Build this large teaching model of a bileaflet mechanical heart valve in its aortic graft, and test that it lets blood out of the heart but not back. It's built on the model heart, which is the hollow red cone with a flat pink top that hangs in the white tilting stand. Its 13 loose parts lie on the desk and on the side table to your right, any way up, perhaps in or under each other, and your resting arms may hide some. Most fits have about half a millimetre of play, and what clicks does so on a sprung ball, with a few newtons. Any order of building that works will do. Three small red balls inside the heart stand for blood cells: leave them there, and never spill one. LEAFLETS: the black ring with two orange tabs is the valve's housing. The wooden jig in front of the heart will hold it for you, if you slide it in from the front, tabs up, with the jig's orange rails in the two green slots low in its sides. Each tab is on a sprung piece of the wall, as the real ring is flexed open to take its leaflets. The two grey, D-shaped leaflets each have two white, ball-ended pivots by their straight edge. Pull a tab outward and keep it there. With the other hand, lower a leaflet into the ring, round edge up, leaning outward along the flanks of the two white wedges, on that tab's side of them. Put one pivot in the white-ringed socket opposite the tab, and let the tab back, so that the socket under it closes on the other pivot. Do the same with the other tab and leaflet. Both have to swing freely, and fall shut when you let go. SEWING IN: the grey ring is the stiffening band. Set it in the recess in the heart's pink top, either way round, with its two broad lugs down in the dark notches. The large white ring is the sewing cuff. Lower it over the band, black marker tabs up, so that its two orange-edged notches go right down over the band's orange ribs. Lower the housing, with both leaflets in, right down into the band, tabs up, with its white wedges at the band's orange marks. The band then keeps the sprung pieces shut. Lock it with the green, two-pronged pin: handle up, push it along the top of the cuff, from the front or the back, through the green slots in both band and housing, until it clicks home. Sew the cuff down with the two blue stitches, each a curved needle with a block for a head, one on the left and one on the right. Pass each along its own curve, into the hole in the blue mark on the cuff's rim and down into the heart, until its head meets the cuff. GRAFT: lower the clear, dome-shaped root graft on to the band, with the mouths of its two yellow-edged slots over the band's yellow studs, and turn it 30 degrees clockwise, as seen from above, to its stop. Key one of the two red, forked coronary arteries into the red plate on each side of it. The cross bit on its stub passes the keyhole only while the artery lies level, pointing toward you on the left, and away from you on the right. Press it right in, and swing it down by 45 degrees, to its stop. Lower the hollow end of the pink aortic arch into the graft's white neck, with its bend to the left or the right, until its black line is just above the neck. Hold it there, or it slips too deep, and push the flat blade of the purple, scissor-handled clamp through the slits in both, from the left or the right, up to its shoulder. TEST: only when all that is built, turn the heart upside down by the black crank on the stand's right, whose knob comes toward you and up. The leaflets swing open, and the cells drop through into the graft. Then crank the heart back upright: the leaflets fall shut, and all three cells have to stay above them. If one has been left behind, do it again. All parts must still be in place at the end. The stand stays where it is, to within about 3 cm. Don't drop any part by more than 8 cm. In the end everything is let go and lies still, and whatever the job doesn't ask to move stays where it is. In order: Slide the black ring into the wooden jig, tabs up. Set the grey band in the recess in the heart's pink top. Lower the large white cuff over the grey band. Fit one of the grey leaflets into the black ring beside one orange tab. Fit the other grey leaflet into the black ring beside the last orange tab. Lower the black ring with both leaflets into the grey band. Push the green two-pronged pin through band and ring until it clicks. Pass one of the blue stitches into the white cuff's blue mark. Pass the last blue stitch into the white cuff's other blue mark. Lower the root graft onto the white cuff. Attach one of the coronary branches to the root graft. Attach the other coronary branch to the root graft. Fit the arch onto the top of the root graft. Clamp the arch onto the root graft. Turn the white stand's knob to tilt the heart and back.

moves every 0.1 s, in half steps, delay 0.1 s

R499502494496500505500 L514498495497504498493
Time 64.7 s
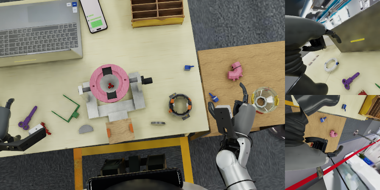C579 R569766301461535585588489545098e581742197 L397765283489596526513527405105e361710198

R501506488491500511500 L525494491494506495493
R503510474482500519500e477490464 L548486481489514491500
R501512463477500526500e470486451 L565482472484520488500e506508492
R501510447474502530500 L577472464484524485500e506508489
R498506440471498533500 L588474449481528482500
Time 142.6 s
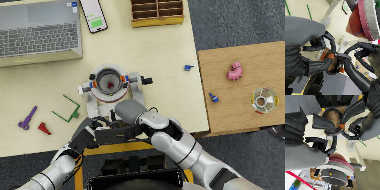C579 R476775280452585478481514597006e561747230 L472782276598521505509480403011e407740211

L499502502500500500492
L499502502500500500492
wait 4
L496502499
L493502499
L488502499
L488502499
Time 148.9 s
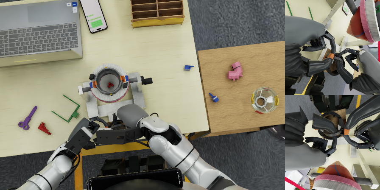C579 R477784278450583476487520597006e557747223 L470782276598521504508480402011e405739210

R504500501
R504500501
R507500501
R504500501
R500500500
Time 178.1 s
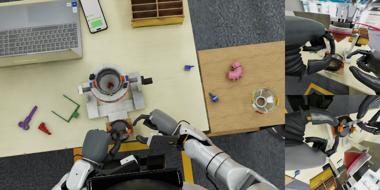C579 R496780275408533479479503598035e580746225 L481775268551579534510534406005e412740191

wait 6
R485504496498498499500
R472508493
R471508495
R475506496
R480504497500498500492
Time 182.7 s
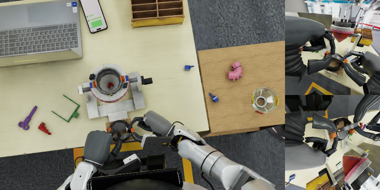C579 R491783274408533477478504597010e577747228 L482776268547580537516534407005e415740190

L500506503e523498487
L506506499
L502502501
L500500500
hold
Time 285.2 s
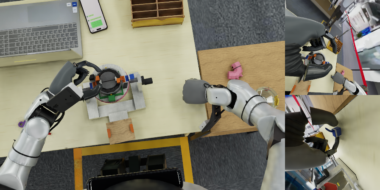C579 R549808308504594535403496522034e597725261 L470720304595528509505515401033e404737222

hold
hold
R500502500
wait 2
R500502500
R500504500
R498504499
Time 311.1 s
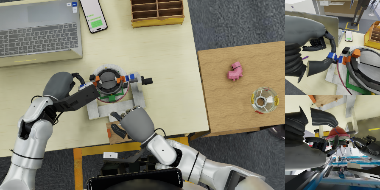C579 R477764281434559546494434575029e572747230 L453762307552585508519497402013e411740216

L504500501495500519490
L504500501495500516490
L504502501495500516490
L506502502496500518490e528502507
L504502501496500518490e532502505
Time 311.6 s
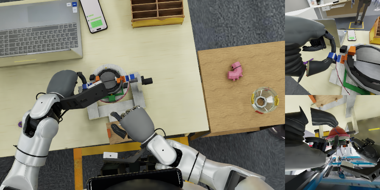C579 R477764281434559546494434575029e572747230 L455762307537593504519497402013e413739219

L500500500500500500490
L500500500500500500490
hold
hold
hold
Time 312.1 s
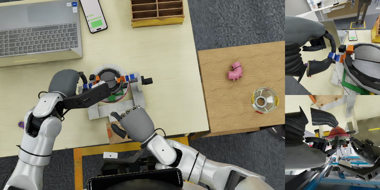C579 R477764281434559546494434575029e572747230 L455762307533594503518497402013e416739219

hold
L500500500500500500518
L500500500500500500518
L500500500500500500513
hold
hold
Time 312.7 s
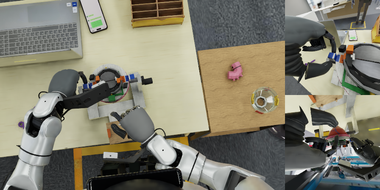C579 R477764281434559546494434575029e572747230 L455762307533594503519497402024e416739219

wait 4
L494496498
L487492497
L477488497e505502491
L474488495e505502491
L479484491
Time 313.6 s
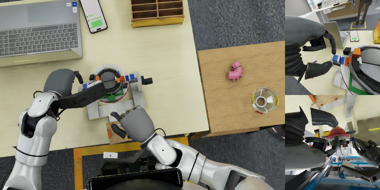C579 R477764281434559546494434575029e572747230 L451760307533594503519497402024e416740219

L471480492
L471484495
L478488496
L488494496
L494500498e507502498
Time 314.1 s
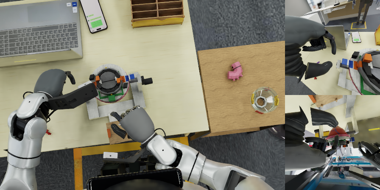C579 R477764281434559546494434575029e572747230 L446756306533594503518497402024e414740218

Le510502497
hold
hold
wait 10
R517504508501502498500
R533508513502502494500
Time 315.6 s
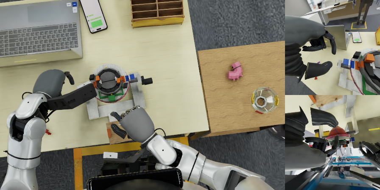C579 R478764281434559546494434575029e574747230 L446756306533594503518497402024e415740217

R564516522503504487500
R586520529502504484500
R608524531503502480500e577482492
R617526529501502476500e584474490
R625528519497500478500
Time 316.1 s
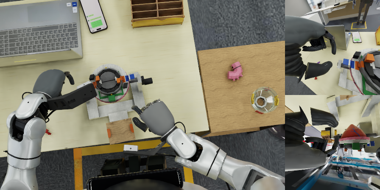C579 R497769288443566549486434573029e588743230 L446756306533594503518497402024e415740217

R625524512494496478500
R627524503492494478500
R625522496489492479500
R624524491485492480500
R624524488481492482500
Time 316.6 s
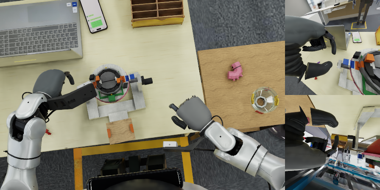C579 R528775289454579540471444578030e610731229 L446756306533594503518497402024e415740217

R625526486478496483500
R625526489478502483500
R626530495480506480500
R625530499483510476500
R626528505485512470500
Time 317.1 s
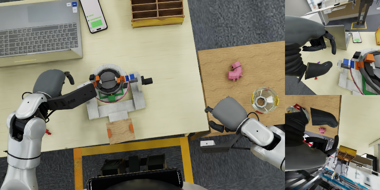C579 R559782286467592523464465587030e625715229 L446756306533594503518497402024e415740217

R625528506488514467500
R624522511492516465500e519462495
R624518511493516464500
R612512509496514466500
R601506511499512469500
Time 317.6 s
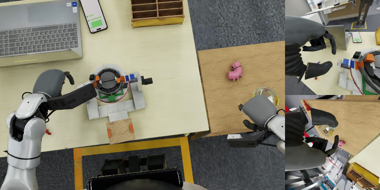C579 R591788288498599517469484594030e630705228 L446756306533594503518497402024e415740217

R582502509498510473500
R571498507500508477500
R549496505501506483500
R535498504500504487500
R516498502
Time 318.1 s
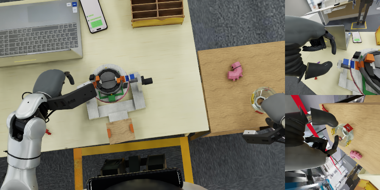C579 R609789290520597515474491596030e632700229 L446756306533594503518497402024e415740217

R508498503
R503498502
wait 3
R505512504
R506526505
R505532507499502502500
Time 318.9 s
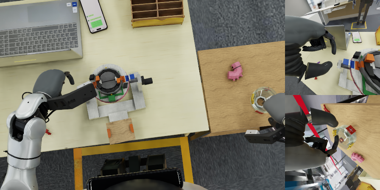C579 R611790290522596515474491596030e632700229 L446756306533594503518497402024e415740217

R503532505
R502526504499500502491
R500520503499500502491
R502514504499500502489
R499510502499500502493
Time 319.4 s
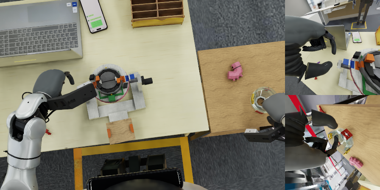C579 R612797291521597514474492596019e629707229 L446756306533594503518497402024e415740217

R499506502
hold
hold
hold
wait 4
R500500500500500500485
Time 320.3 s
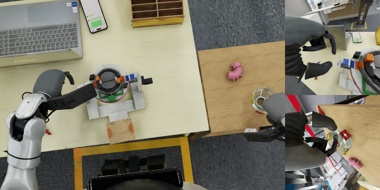C579 R612798291521597513474492596016e629708229 L446756306533594503518497402024e415740217

R500500500500500500485
hold
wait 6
R500486500
R500472500
R502460501
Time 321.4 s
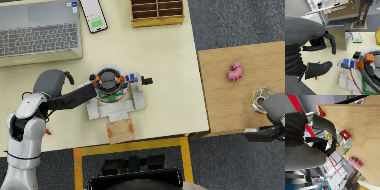C579 R612796291521597513474492596003e629707229 L446756306533594503518497402024e415740217

R502458501
R502464501
R500472500
R500484500
R500494500
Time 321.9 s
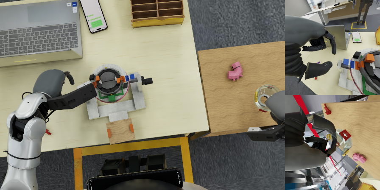C579 R612788291521597513474492596003e632699229 L446756306533594503518497402024e415740217

hold
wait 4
R493498502498506506499 L503494502503502500500
R486498502493514512499 L508490503504504498500
R465494503487524526499 L513482505509506495506
R448490505483532535499 L518476506512508494506
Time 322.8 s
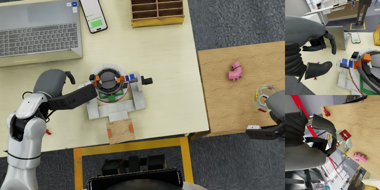C579 R610787291515599508483495598003e632699229 L447755306535594504517499401025e415740217

R431484507481532541499 L525470504516512492508
R418480507480532545499 L531462506520514490506
R404474506477528548499 L534456502521516489509
R396470503478526551499 L537452498523518487507
R389460502479522552499 L538452494524520486509
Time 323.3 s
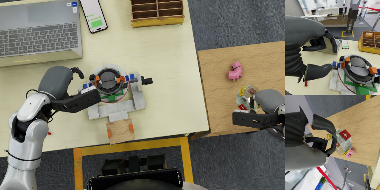C579 R590783292474596488511515598003e631703230 L455746306544588514505514401035e413740217

R386456500476516553499 L537452488524520486508
R384450498478512551499 L536454483523520487510
R384448498479510550499 L536456480521522486508
R387444495480506548499 L534458473521522483510
R388440494480502548499 L531458471521522483508
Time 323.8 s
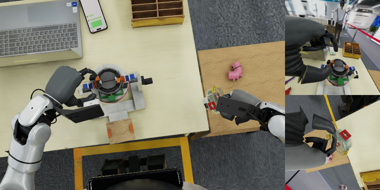C579 R561771290432569476511543590003e627712230 L465733302560577522489535407048e411739217

R389438492479498547499 L528460464520522485511
R389436492479496547499e458558505 L525462461518522484508
R390432488480494548499e451560507 L523464457518522484508
R391430486479492550499 L521466458517520485507
R394426486477484548499 L515470458514518485500
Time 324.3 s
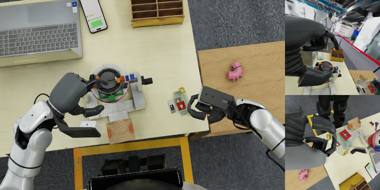C579 R533755287411528463487561578003e617724232 L473722292575563521478553418060e410740215

R397424485477480548499 L511474460512518484500
R407418488479478552499 L507478462511516486500
R413412485478474554499 L504482465509514489500
R427414489482474549499 L503484470507512491500
R439420490485474544499 L501486473507510491500e472496496
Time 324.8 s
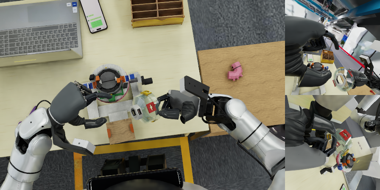C579 R510734283419478445445560558003e601735240 L475715283585551515474564428062e408740212

R457434494489480537499 L500490477506508492500e467494500
R468444495491482531499 L494496485505504497500
R480460497494486521499 L497494488502504497500
R486472499496492515499 L500496490502504497500
R493486499498496509499 L499498494e479494507
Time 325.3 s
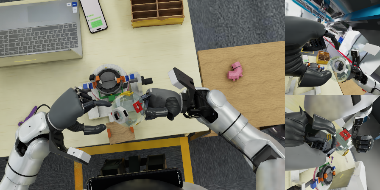C579 R501720281438453437422546542003e590738246 L475713278589544512474569432062e405739211

R496496499 Le479494507
L495502503
hold
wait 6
L514508501
L527516501499498502500
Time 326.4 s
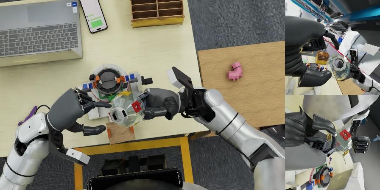C579 R500719281441451436420544541003e588739247 L476713278589544512474570433062e403739212

L530514501
L527512501e505500509
L524510501500498500494e499498512
L516508505500498503494
L508504503
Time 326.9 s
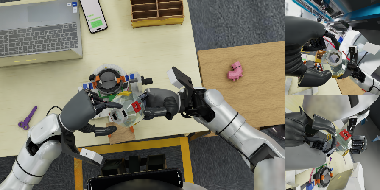C579 R500719281441451436420544541003e588739247 L482716278588545512474569432061e405739213

hold
hold
hold
L501500498501500498460
L501500498501500498460
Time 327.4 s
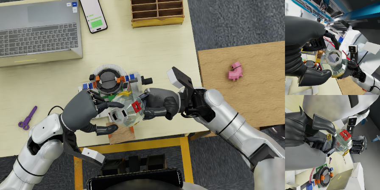C579 R500719281441451436420544541003e588739247 L483717278588545513474569432049e405739214

L501500498500502500464
L501500498500502500470
L501500498500500500470
L501500498500500500470
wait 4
R500500500500500500514
R500500500500500500507
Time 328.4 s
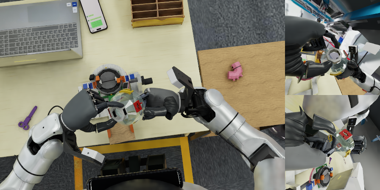C579 R500719281441451436420544541003e588739247 L483717278588545513474569432033e405739214

hold
hold
hold
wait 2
R497502500500500500514
R494504501500500500514
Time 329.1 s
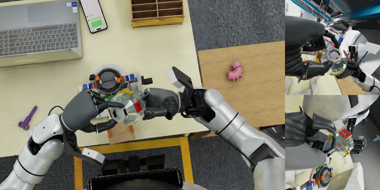C579 R500719281441451436420544540008e588739247 L483717278588545513474569432033e405739214

R501508506500500500507
R509512507
R513518510
R516520512
R520524516
